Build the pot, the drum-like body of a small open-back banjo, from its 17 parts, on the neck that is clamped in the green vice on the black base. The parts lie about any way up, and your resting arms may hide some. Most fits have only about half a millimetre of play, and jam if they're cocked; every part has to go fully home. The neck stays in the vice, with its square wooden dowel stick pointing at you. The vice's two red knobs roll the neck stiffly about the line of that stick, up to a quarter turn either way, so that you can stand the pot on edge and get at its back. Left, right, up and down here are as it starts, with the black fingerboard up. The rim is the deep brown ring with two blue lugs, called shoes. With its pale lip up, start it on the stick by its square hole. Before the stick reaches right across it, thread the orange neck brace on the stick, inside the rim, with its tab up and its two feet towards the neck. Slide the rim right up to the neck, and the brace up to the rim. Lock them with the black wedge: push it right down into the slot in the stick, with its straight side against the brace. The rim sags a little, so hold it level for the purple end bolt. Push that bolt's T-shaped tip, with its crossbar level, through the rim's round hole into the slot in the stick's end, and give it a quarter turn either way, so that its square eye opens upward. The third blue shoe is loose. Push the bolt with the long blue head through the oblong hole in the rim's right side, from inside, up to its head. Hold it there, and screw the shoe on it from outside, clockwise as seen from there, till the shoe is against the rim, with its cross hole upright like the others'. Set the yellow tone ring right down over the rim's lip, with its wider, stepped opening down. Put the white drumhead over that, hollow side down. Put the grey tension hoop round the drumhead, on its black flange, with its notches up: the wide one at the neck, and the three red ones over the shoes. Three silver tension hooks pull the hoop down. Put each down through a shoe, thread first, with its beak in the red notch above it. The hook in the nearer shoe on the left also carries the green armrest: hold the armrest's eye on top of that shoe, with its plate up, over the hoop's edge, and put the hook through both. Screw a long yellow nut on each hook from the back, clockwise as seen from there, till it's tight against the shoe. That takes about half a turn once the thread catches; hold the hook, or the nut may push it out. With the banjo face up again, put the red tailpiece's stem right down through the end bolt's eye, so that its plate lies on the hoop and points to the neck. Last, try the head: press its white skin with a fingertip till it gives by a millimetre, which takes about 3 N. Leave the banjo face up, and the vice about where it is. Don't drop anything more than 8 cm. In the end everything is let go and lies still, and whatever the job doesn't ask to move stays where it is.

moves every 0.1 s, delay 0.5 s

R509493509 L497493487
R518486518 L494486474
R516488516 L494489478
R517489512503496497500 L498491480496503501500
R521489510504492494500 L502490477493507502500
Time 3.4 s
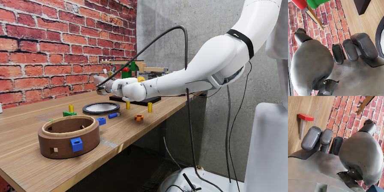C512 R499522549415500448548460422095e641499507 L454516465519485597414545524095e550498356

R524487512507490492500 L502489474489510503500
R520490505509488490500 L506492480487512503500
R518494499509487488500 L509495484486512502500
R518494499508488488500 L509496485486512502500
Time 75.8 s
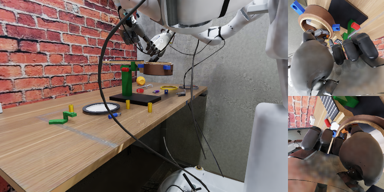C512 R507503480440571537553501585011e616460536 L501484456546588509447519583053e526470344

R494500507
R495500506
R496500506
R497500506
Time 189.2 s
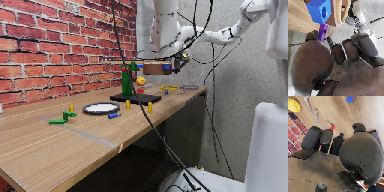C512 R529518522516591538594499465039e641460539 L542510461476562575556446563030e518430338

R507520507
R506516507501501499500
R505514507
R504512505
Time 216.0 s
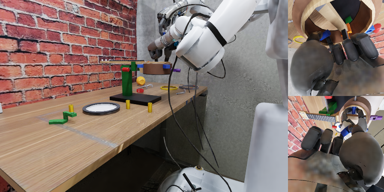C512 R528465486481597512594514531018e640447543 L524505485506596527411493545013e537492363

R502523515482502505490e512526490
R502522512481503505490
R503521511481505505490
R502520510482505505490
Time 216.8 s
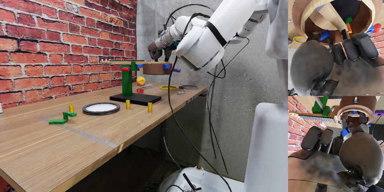C512 R528479497466588466588542521018e653459538 L524505485506596527411493545013e537492363

R503519505483508504490
R503520505483508504490
R504520504484508504490
R503518504486508503490
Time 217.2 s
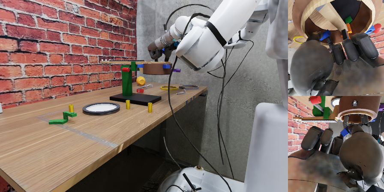C512 R529487501455572448585552499018e657468533 L524505485506596527411493545013e537492363

R502514502489506502490
R502511501492505502490
R501509501494504502490
R501508501494504501490
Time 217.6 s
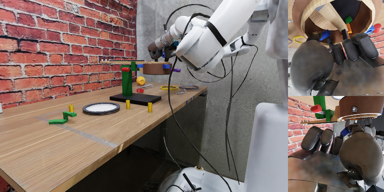C512 R530493503445556438580555478018e660477527 L524505485506596527411493545013e537492363

R501507501494504501490
R501508501494504501490
R501507501495503501490
R500504500
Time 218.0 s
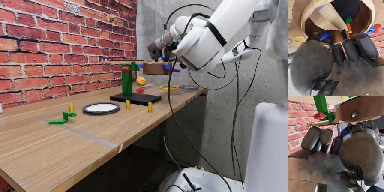C512 R531497503439547436577554467018e661483522 L524505485506596527411493545013e537492363

hold
hold
hold
R502505498501501500490
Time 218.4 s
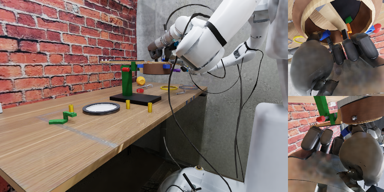C512 R531500504435541436574553459018e662486519 L524505485506596527411493545013e537492363

R504510496
R503507497
R502505498501501500490
R502505498502502501490
R502506497
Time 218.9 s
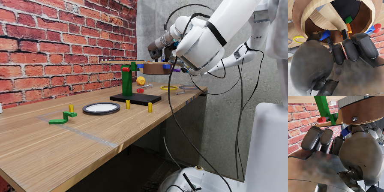C512 R531501504434541436574552457018e662487518 L524505485506596527411493545013e537492363

R501503499
R499502498
R498501495
R497501493501500500490
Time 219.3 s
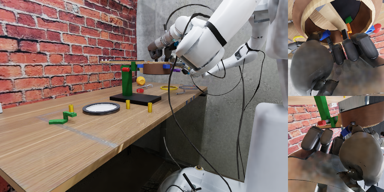C512 R533504503434542438573553457018e663488517 L524505485506596527411493545013e537492363

R498500494
R499499498
R500500499
hold
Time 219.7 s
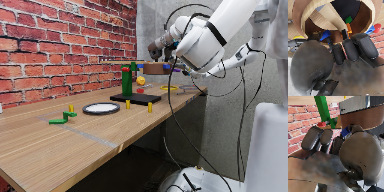C512 R533506502433542439573554457018e664488516 L524505485506596527411493545013e537492363

hold
R499499499
R498499498
R498500497
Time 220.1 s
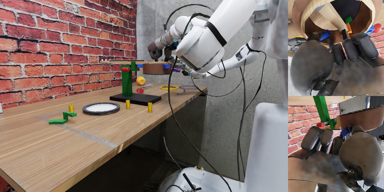C512 R532506500433543439573554458018e664489515 L524505485506596527411493545013e537492363

R498500496
R498499496
R498499496
R498500496
R498500495500501500490
R498500495
R499500496
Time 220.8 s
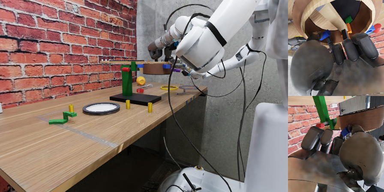C512 R531506499433542439573554457018e663489515 L524505485506596527411493545013e537492363

R500500500
hold
hold
hold
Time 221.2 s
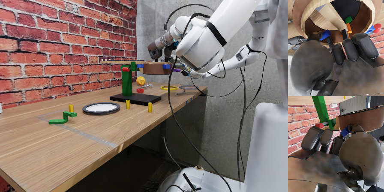C512 R531506498432542440572554457018e664490514 L524505485506596527411493545013e537492363

hold
hold
R500500501
hold
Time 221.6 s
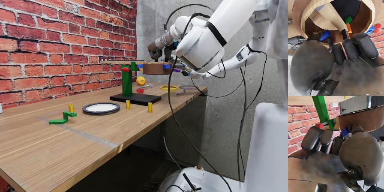C512 R531506498432542440572554457018e664490514 L524505485506596527411493545013e537492363

hold
R500500500
R500500499
R499500498
R499500498
R499500497
R500500500
hold
R501500500
hold
hold
R502500500
R503500500
R502500500
R500500500
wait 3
R500499500
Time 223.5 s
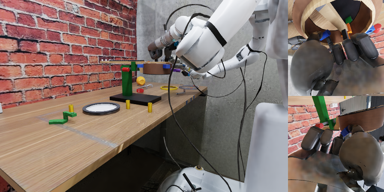C512 R531506498432542440572554457018e664490514 L525505485506596527411493545013e537492363

R501499500
hold
hold
R500499499
R499499498
R499499498
R499499498
R499499497
R499499497
R500500500
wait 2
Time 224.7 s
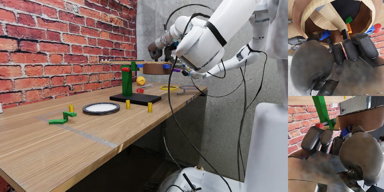C512 R531506498432543440572554457018e664490514 L525505485506596527411493545013e537492363

hold
hold
R500501500
R501502501
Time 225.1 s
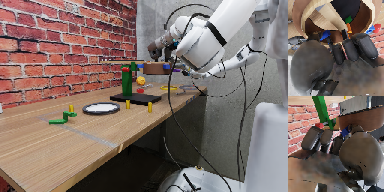C512 R531506498432543440572554457018e664490514 L524505485506596527411493545013e537492363

hold
hold
R500501499
R499501498
R499501498
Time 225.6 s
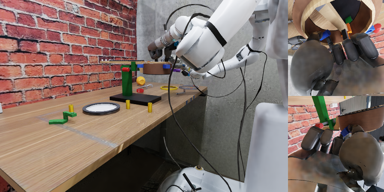C512 R531506498432542440572554457018e664490514 L525505485506596527411493545013e537492363

R499501498
R499501497
R500500500
hold
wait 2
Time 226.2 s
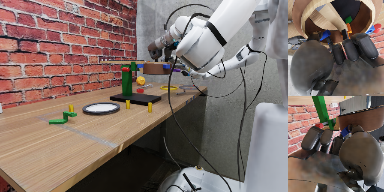C512 R531506498432542440572554456018e664490514 L524505485506596527411493545013e537492363

R500500500499500499490
R500500500498500497490
R500500499498500495490
R501500499498500495490
R501500499497500494490
R501500499496500493490
R501500499496500492490
R501500499496500492490
R501500499496500492490
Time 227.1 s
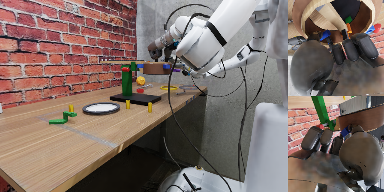C512 R531506498434544439575549455018e666488515 L524505485506596527411493545013e537492363

R501500499496500492490
R501500499496499491490
R500501499496499491490
R500501499496500491490
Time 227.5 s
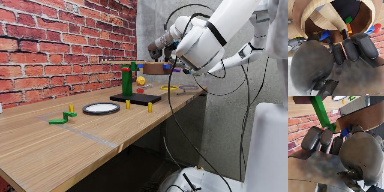C512 R531506498438546436579539452018e669486516 L524505485506596527411493545013e537492363

R501500499495500491490
R501500499495500491490
R501500499496500491490
R501500499496500491490
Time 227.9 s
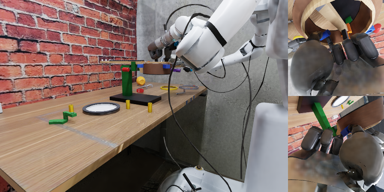C512 R531506498444549433583526450018e671482519 L524505485506596527411493545013e537492363

R501500499496500491490
R500501499495500491490
R500501499495499490490
R500500499496499490490
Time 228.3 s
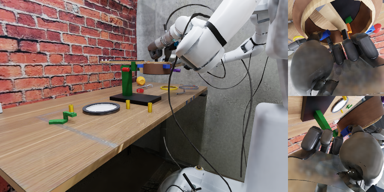C512 R531506498451550429585512449018e673477521 L524505485506596527411493545013e537492363

R500500499496499491490
R500499499495500491490
R500500499495500490490
R500500499496499490490e499500500
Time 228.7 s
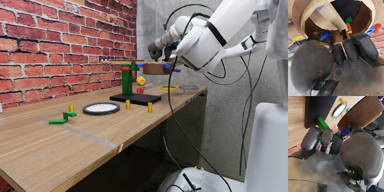C512 R531506498457551425586497448018e674473524 L525505485506596527411493545013e537492363

R500499499496499491490e498503499
R500498499495500491490
R499499499496500491490
R499498499496500492490
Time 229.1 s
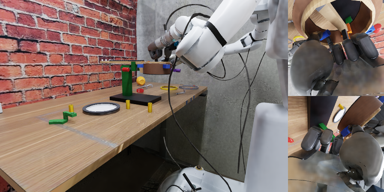C512 R531506498464550422584481449018e673469526 L525505485506596527411493545013e537492363

R499498499496500492490e494503502
R500498500496499492490e494504501
R500497500495500492490
R499497500495500492490
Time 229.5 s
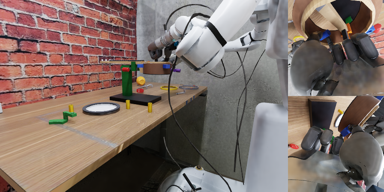C512 R531506498471549418581467451018e672469527 L525505485506596527411493545013e537492363

R497498500496500492490
R494498498496499493490
R495498498496500493490
R498496497495500493490
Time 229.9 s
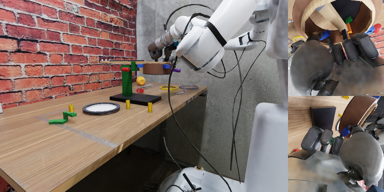C512 R531506498477547415576455454018e670468528 L525505485506596527411493545013e537492363

R502494499495498494490
R506493501495497495490
R503495501495498494490
R498498498496499493490e486505502
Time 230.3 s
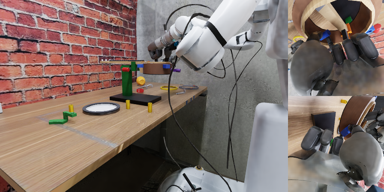C512 R530506497483544412570443457017e666468530 L524505485506596527411493545013e537492363

R493500497497501493490 L498502499
R490500496496501493490 L498501499
R494498497496501493490
R498496499495499494490
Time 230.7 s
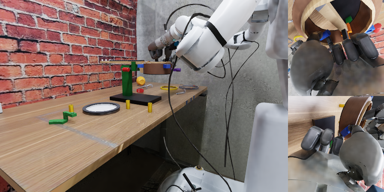C512 R531505498488540409565434462017e662467532 L525505486506596527411493545013e537492363

R503494501494498495490
R504494502494498494490
R499498501494499492490
R495499498495500491490
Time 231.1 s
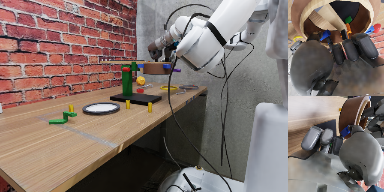C512 R530506497492536407557425466017e656469533 L524505485506596527411493545013e537492363

R491500497496501492490
R492499498496501492490
R497497500495500492490
R500495501495499492490
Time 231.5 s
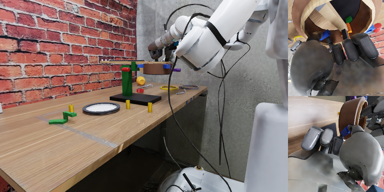C512 R531505498496530405550418472017e652468534 L525505486506596527411493545013e537492363

R504494502495499492490
R503495502495500491490
R497497499494500491490e481487506
R494499497495501492490e481487505
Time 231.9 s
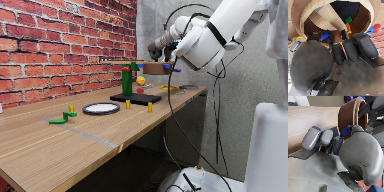C512 R530506497499524403538410477017e644468535 L524505485506596527411493545013e537492363

R491500498497501493490
R493499498498500495490
R498496500499500497490
R502495501
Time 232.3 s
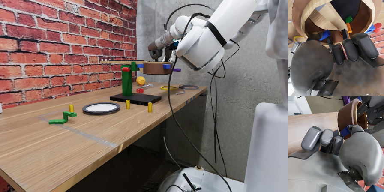C512 R531505498502518402528405484017e638466537 L525505486506596527411493545013e537492363

R505495502e507490505
R504496502e506491504
R502497501
R501497501
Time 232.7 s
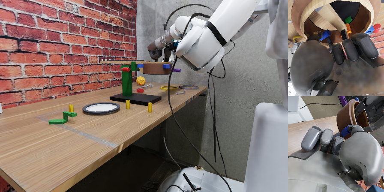C512 R530506497503513401517402488017e632462538 L524505485506596527411493545013e537492363

R502497501
R502497501
R501497501
R501497501
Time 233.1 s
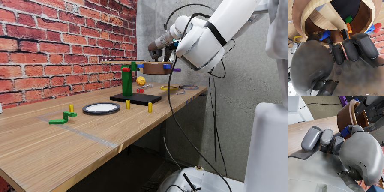C512 R531505498503513401518402488017e633460539 L525505486506596527411493545013e537492363

R502497501
R502497502
R503497503
R500500500
hold
R499499500
R500499500
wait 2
R500499501
